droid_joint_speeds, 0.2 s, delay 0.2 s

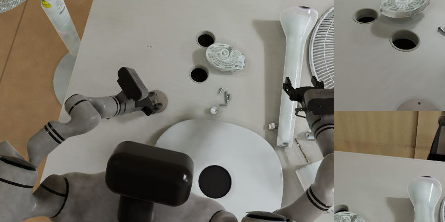R joints 9 113 -47 -115 -130 -88 149, 421 -330 220, 79 20 -58, 25 -97 1, 64. L joints -10 -113 118 99 149 57 -169, 346 57 30, 42 -44 -79, -72 -69 0, 37. Camera -5 -60 1253, 26 5 -97, 21 -98 0

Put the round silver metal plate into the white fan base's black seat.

[0.00, 0.00, 0.00, 0.00, 0.00, 0.00, 0.00, 0.00, -0.09, 0.07, 0.12, -0.08, -0.01, -0.12, -0.16, 0.44]
